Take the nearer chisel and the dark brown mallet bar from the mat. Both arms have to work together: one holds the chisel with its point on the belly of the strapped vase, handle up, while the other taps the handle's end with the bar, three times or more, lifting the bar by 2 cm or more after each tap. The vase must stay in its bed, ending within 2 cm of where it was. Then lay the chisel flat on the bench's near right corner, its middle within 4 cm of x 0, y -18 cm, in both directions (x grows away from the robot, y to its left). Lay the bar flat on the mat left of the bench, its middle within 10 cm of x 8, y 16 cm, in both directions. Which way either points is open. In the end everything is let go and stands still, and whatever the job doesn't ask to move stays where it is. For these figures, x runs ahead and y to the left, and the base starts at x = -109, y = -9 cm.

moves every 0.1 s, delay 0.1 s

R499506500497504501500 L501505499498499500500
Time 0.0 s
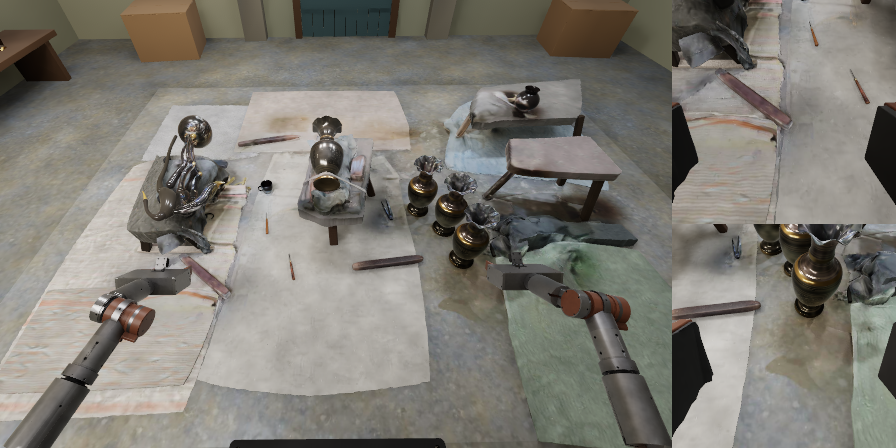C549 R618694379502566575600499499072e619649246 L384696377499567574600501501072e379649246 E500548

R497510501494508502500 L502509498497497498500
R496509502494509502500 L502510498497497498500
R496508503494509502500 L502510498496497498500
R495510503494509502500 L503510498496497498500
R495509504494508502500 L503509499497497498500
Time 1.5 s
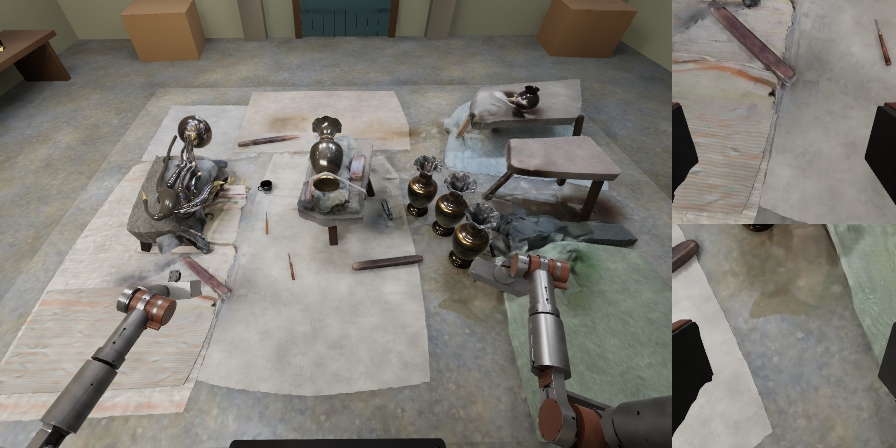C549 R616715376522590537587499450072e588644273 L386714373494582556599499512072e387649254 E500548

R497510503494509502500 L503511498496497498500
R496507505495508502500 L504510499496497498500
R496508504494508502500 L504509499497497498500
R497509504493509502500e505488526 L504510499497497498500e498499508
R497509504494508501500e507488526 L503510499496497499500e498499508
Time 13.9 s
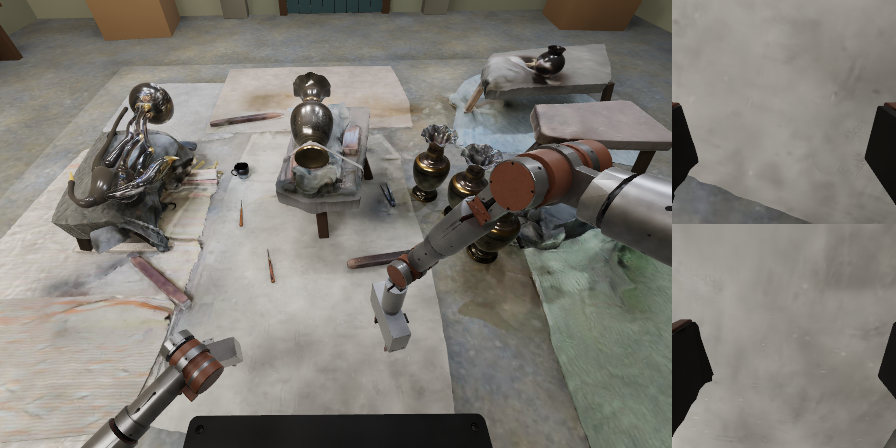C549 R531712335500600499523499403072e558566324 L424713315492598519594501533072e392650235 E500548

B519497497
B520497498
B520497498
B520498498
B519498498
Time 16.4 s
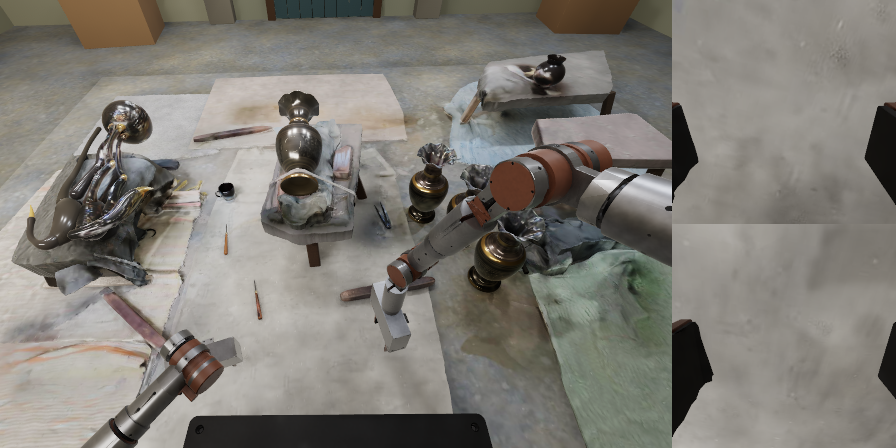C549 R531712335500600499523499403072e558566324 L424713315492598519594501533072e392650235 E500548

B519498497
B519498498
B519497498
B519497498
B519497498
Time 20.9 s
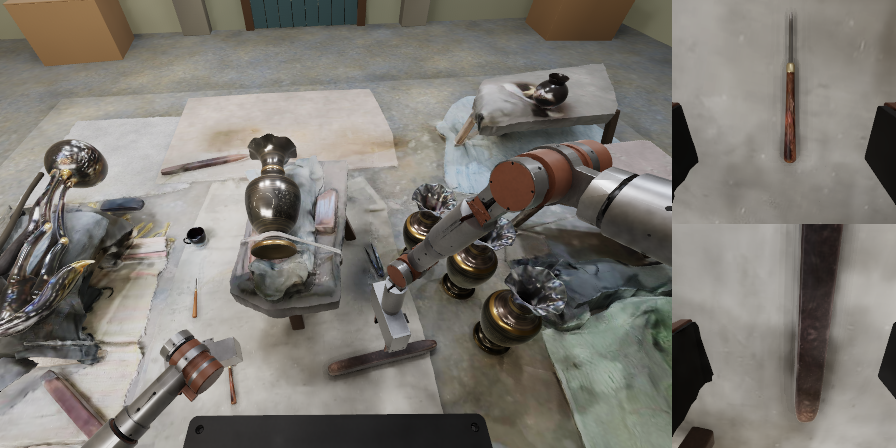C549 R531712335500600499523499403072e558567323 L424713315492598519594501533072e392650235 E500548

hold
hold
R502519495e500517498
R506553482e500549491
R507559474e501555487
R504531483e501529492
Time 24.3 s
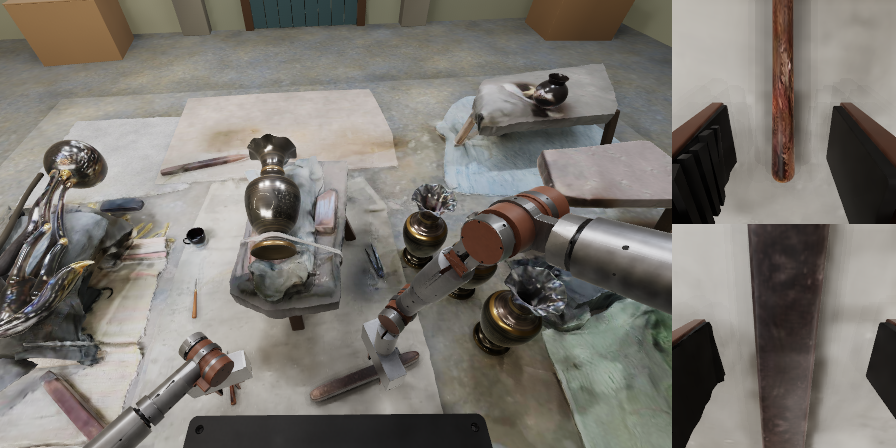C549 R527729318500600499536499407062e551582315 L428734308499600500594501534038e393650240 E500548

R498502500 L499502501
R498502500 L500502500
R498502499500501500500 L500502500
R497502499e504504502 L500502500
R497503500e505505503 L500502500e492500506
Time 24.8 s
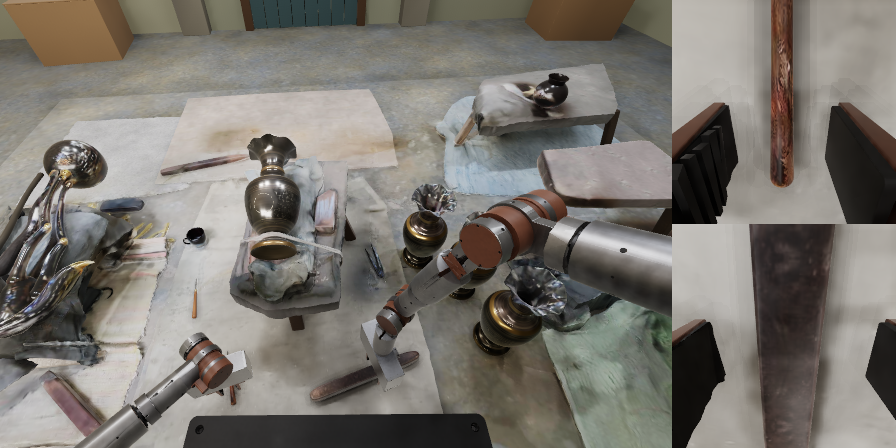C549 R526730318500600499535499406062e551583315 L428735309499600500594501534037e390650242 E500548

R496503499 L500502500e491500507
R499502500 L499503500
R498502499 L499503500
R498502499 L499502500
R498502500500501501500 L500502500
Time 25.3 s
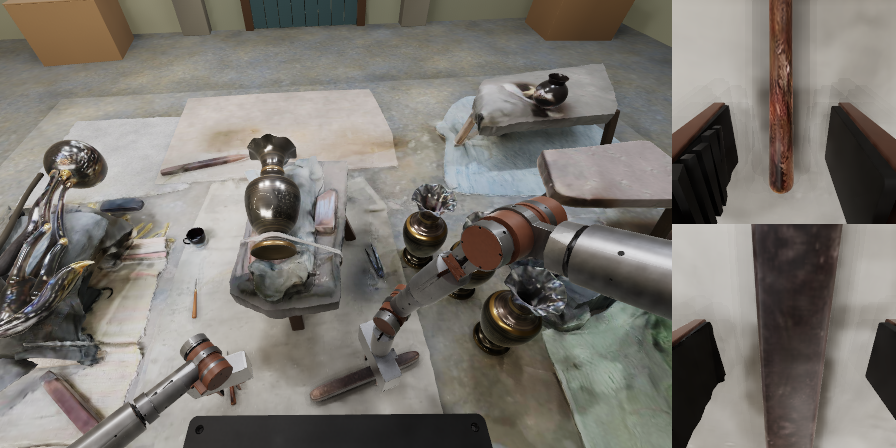C549 R525731318500600500535499406062e552585315 L428736309499600500594501534037e388650244 E500548

R498502500 L500502500
R498502499 L500502500
R497502500 L500502500e495500505
R497503500 L500502499e494500505
R498503500 L500502500
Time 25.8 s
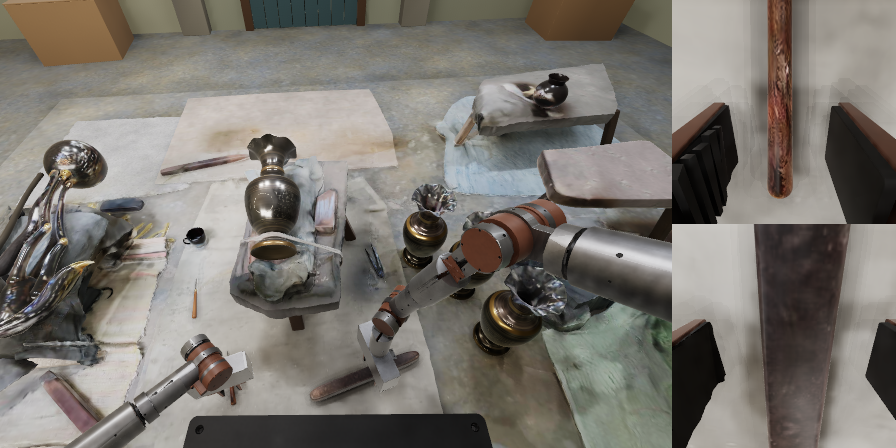C549 R524732318500600500534500406062e552586314 L428737309499600500594501534037e387650245 E500548

R498502499 L500502500
R498502499 L500502500
R498502500e505505502 L500503500
R498502500e505506502 L500503500
R496502499499501500500
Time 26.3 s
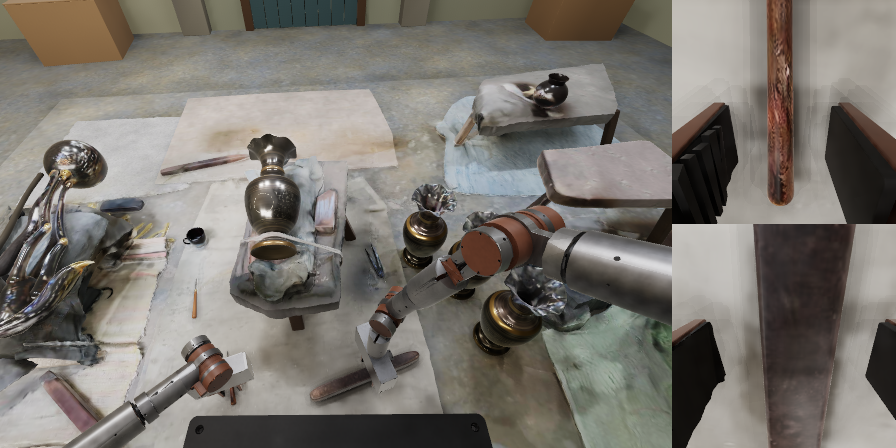C549 R523733318500600500535500406062e552587314 L428738309499600500594501534037e386650245 E500548

R499502499 L500501500
R499502500 L500502500
L500502500
R499502499 L500502500
L500502500
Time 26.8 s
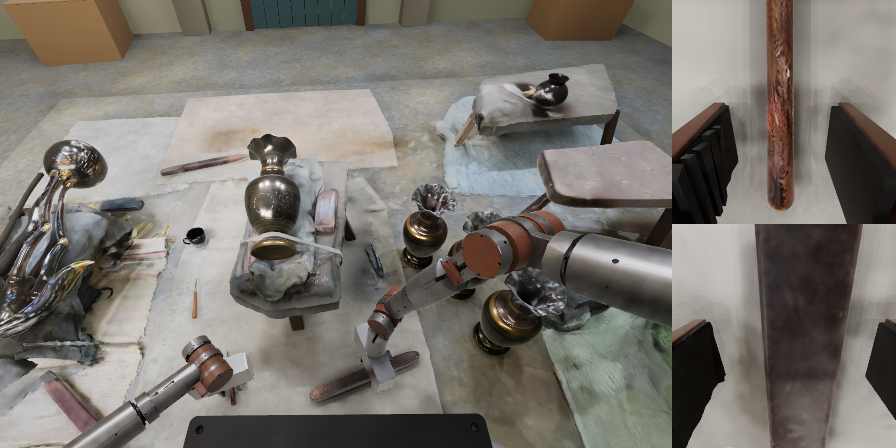C549 R522733318500600499534499406062e553589314 L428738309499600500594501534037e386650245 E500548

R500502500 L500502500
L500502500
R500502500 L500502499e496500504
R500502500e505504503 L500502500e496500504
R500500500 L500500500
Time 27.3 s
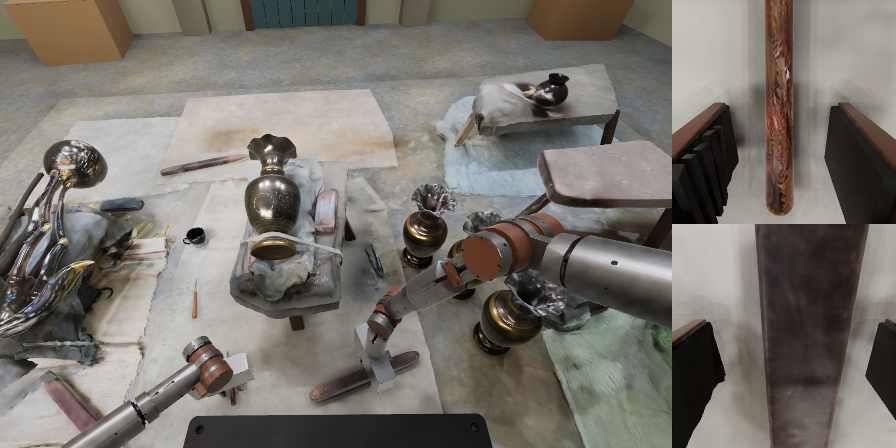C549 R522734318500600499534499406062e553590314 L428739309499600500594501534037e386650246 E500548

L500500500
hold
hold
R500507500500500500489 L500501500500500500488
R500512500500500500489 L500500500500500500488
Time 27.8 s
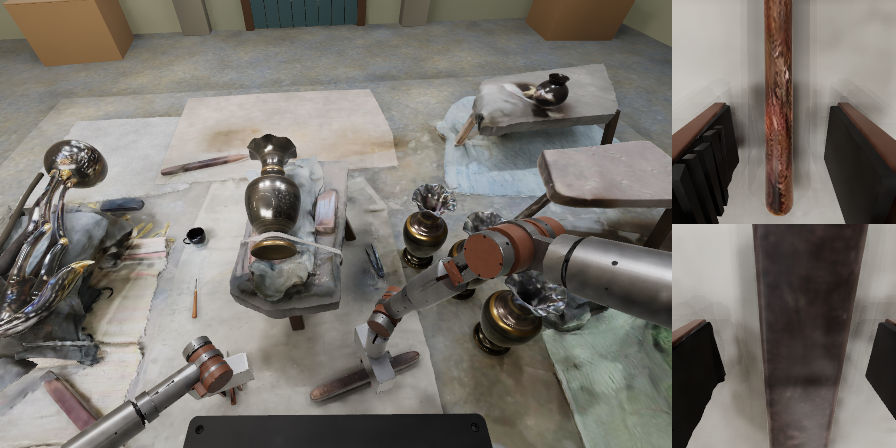C549 R522735318500600499534499406058e554591314 L428739309500600500594500534033e385650246 E500548

R500510499 L500500500500500500495
R501504500500500500460 L500501500500500500474
R501501500500500500460 L500501500500500500475
R500500500500500500469 L500500500500500500489
R500500500500500500469 L500500499500500500489
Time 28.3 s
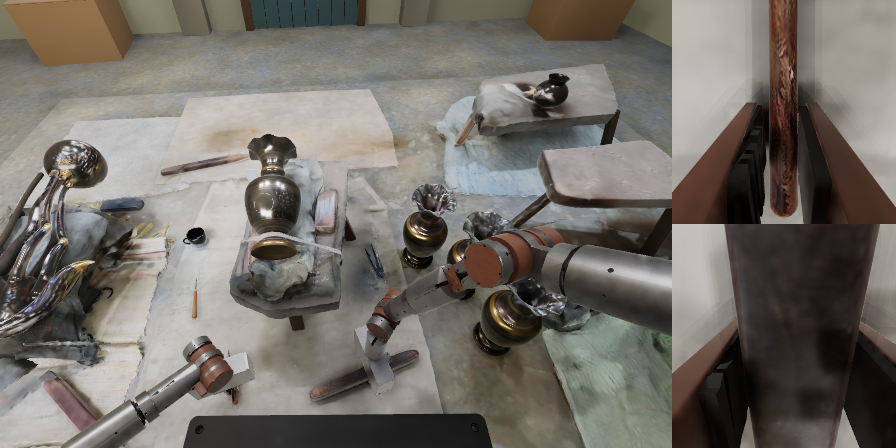C549 R522737318500600499534499406032e555593313 L429739309500600500594500534013e385650246 E500548

R500500500500500500469 L500500500500500500489
R500484500 L500486500
R500469500 L500471500
R500457502 L500459500
R499451504 L501451501
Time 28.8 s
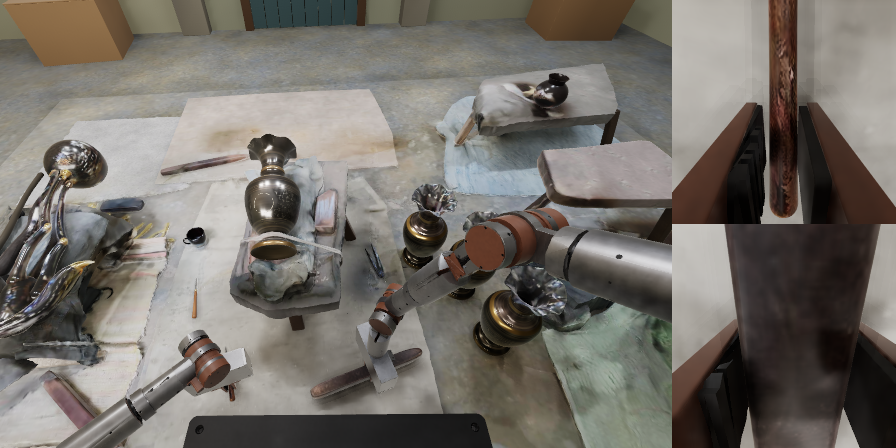C549 R523729317501600498534498406032e554586316 L428730309499600500594501534013e385650246 E500548

R500471501 L501471501
R499492502 L501494501
hold
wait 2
R497479506505500502490 L502486503498495494490
R494458512511500504490 L504472507496490488490
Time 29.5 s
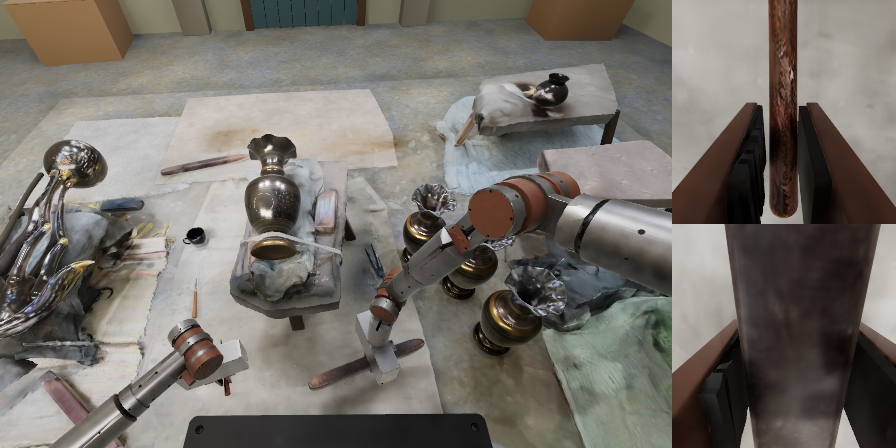C549 R523717318500600500533500406032e551571318 L429719309501600499594499535013e385650246 E500548

R495450516512499504490 L504468510496489487490
R492447521513498505490 L504467511496489487490
R494449517509498504490 L505465511496488486490
R494471512505498502490 L503481509498493492490
R497492505 L501495504
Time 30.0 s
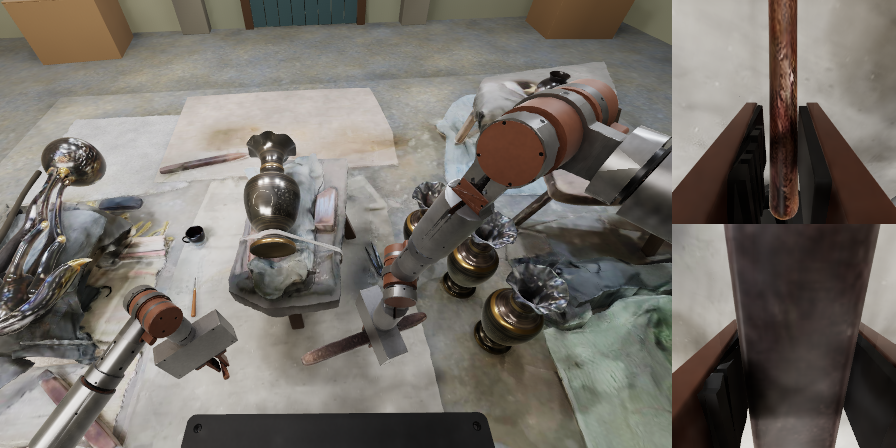C549 R519691327492598518534520408032e543544312 L431700314525597494583482553013e386650248 E500548

R500500499
hold
hold
hold
hold
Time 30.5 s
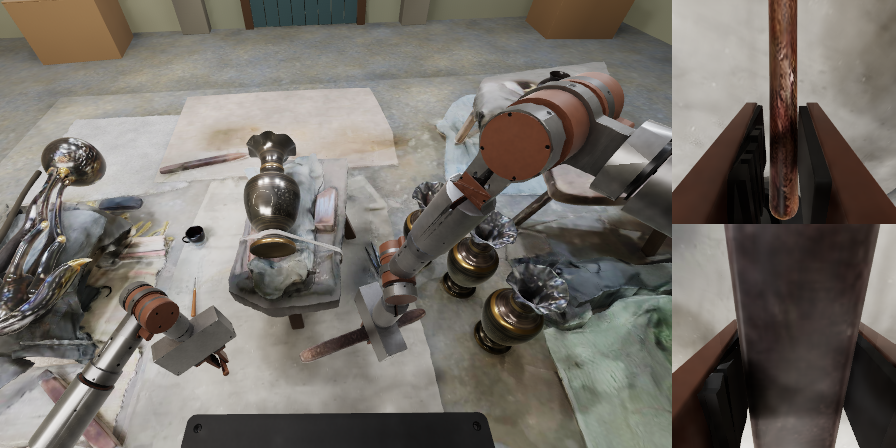C549 R519690327491598519534521408032e543542311 L430700314526597494582481554013e387650248 E500548

R499501499e500501500
R496500496499500502490e501500501
R493499492498499503490e502499502
R490498490497499504490e503499503
R485496487497499506490e504498503
R482494486497498507490e504497503
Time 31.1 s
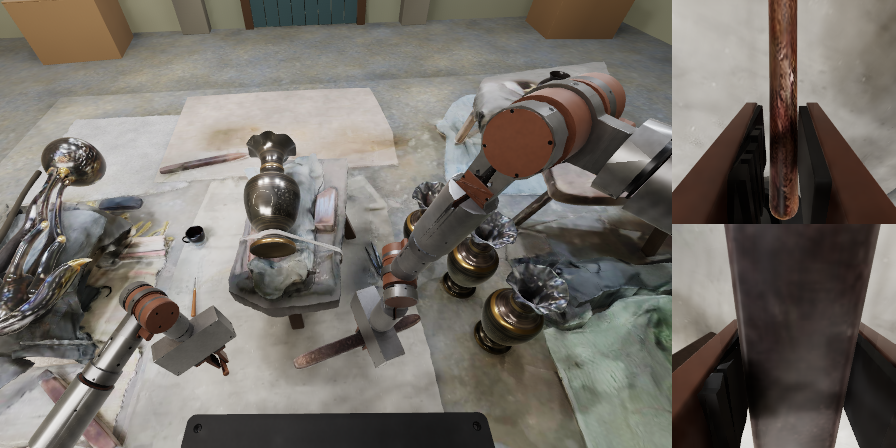C549 R515689322486598515535519408032e544542312 L430700314526597494582481554013e387650248 E500548

R479492486497497508490e506497505
R478489489498499509490e507496505
R477487493500499510490e508495506
R477485497501500510490e509496507
R479483500502501509490e509495506
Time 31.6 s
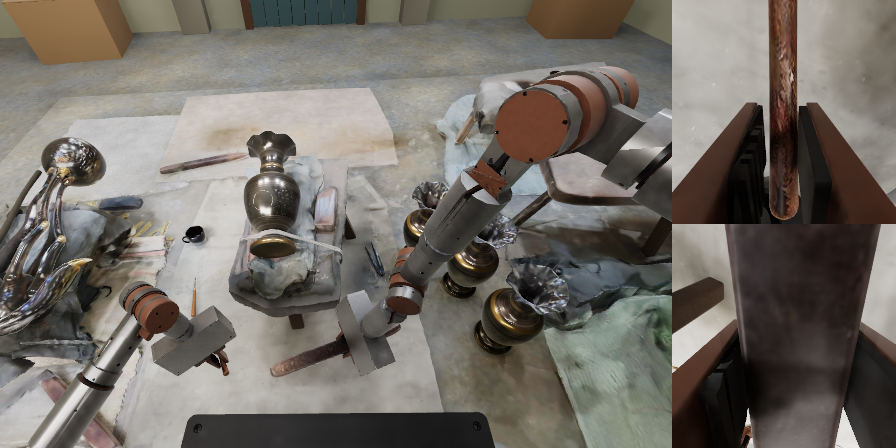C549 R503683317469594512535523409032e547540314 L430700314526597494582481554013e387650248 E500548

R481481505504500509490e509494506
R484480510506501508490e509494506
R488480514507502506490e510494506
R493480516508503504490e510494506
R498481519509503502490e509494505
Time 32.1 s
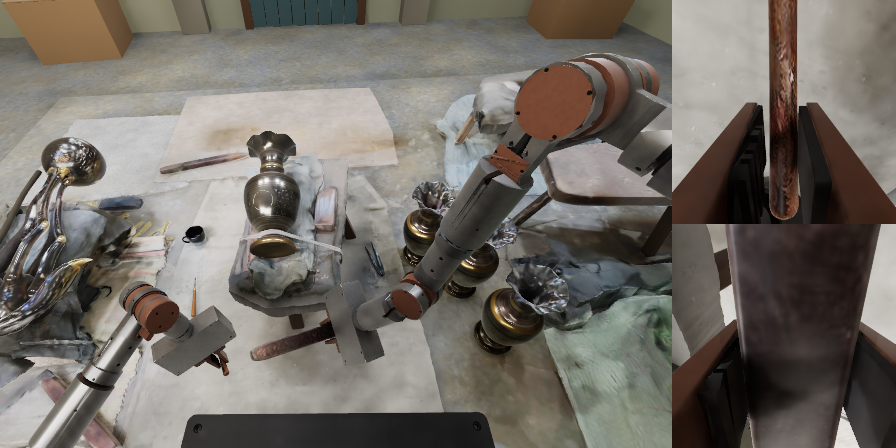C549 R494673322456587523529538412032e552536318 L430700314526597494582481554013e387650248 E500548

R504482521509504500490e510494505
R509483522509504499490e510494505
R513486520508504497490e509495505
R516488519508504495490e508496504
R517489516508503494490e508496504
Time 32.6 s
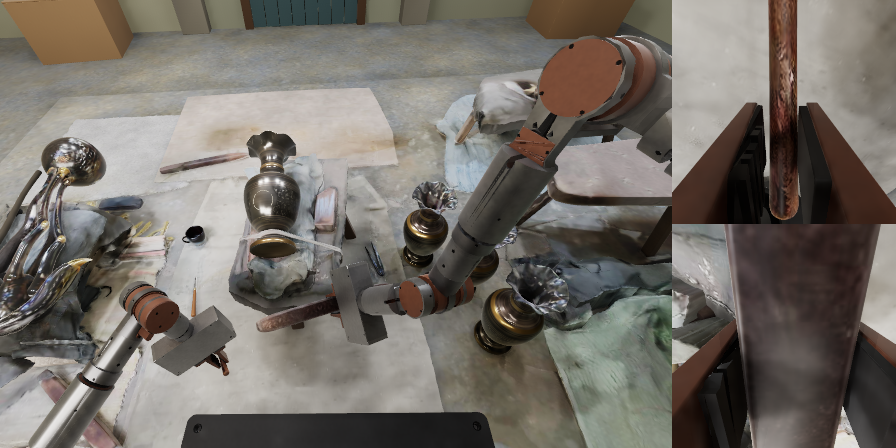C549 R499664334461582541525552419032e557533320 L431700314526597494582481554013e387650248 E500548

R518490513506502494490e507496503
R519492511505503494490e507496503
R516494509504502494490e505498502
R513496505502501495490e504498502
R510496504502501497490e503498501
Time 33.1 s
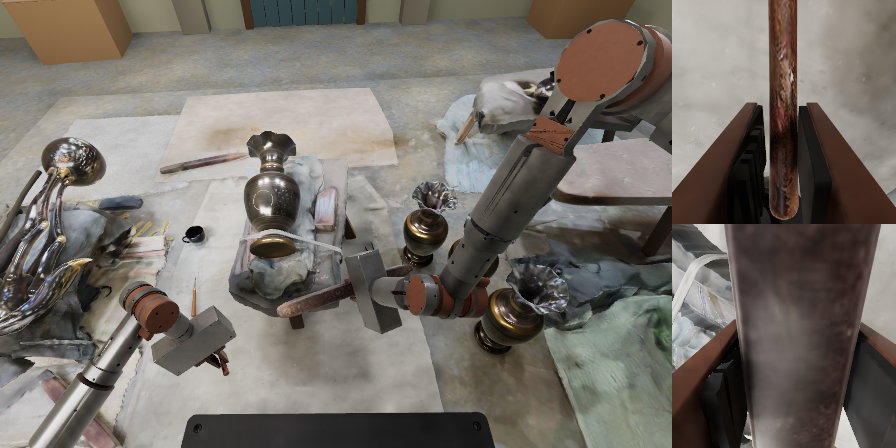C549 R509659341474582551529557423032e560531322 L431700314526597494582481554013e387650248 E500549

R504498502e502500501
Re501501501
hold
R498500499
R498500499
hold
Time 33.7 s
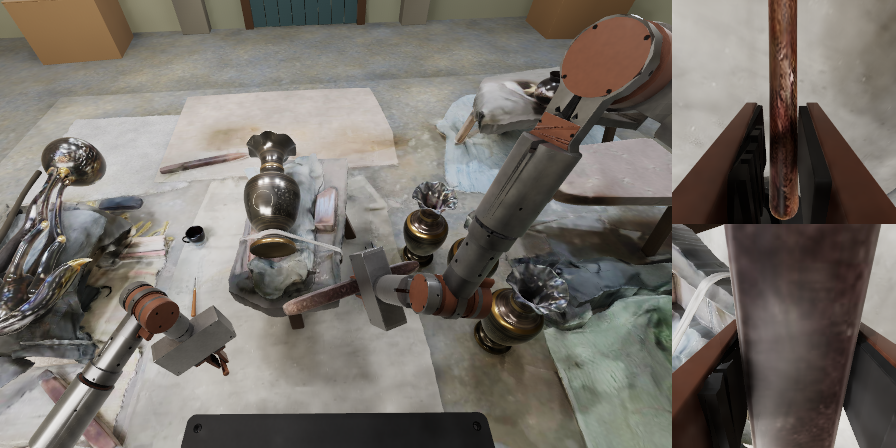C549 R512659342476581553530558424032e561530322 L431700314526597494582481554013e387650249 E500549

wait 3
R499497502501500500490 L500496503500498498490
R498495503502500500490 L499491507499497496490
R498494504503500501490 L499489509499497496490
R498495504503500501490e510507508 L500489509499497497490
R498495504502500501490e513508510 L500489509499497496490
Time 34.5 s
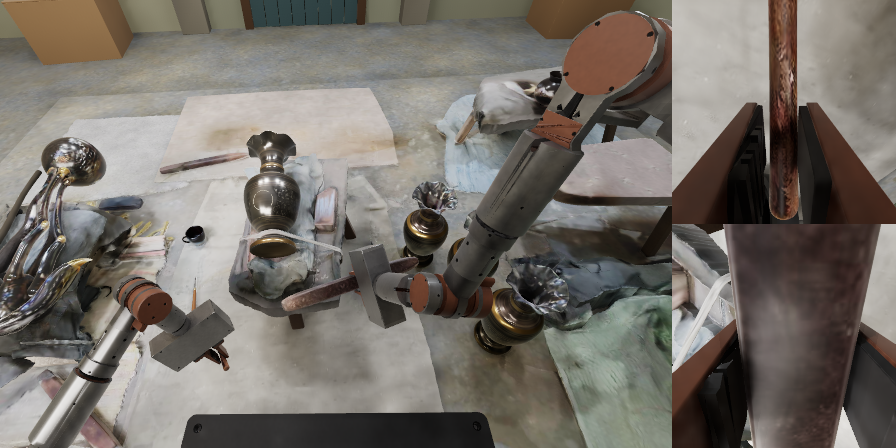C549 R511656344475579556529561426032e562530322 L431696316530595493579479557013e387650251 E500548

R499496503501500501490 L500489509499497496490
R499495504502500501490 L500489509499496496490
R499496503 L500492507500497497490
R496487509505500502490e508502505 L499478516498494493490
R493477515509499503490e510500505 L500463526496490487490
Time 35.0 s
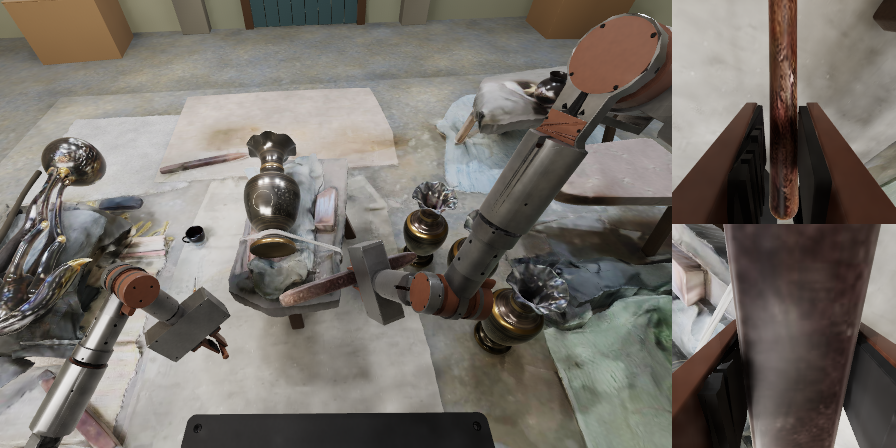C549 R510653346473576559528565429032e565531324 L431690321538592493573474563013e389649255 E500548

R492474517508500503490 L501457530496488486490
R491470520508500503490 L501456527496488486490
R490467521509499504490 L503454525497488485490
R490466522509499504490e509490501 L505455524497488486490
R490466523508500504490e510491501 L507455523496488486490
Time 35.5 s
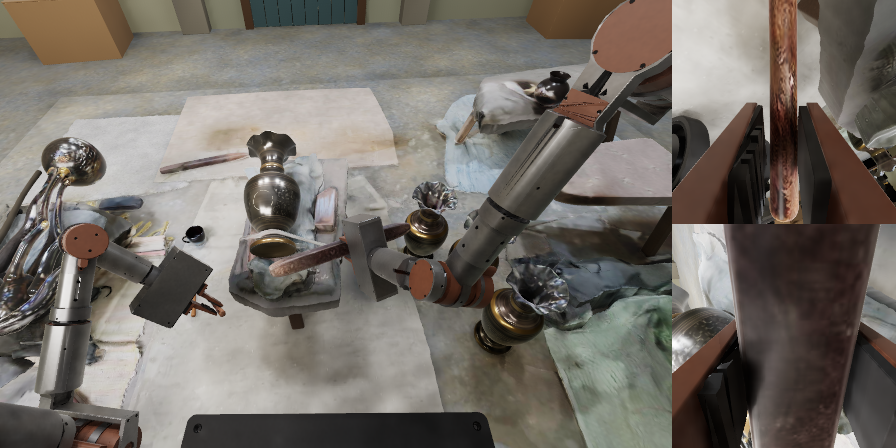C549 R505637356468564570524577441032e568526324 L432666334562578498549464579013e394646269 E500548

R490466523508500504490 L508455522496488486490
R490465523509500503490 L510456521496488486490e505493518
R490464523509500503490 L512455521496488485490e504494516
R490465522509500504490 L512457522496488486490
R490467521509499504490e506495500 L514459522496488486490
